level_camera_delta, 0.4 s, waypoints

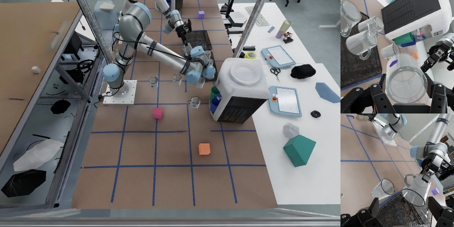R 123 784 909, -32 39 86, 49 -71 50, 87. L 124 796 1050, 33 37 -87, -21 -87 -45, 66. Camera 1004, -2 88 48, 100 2 0

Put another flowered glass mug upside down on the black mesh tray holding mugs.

R508512464467474448501 L537523509543509500460
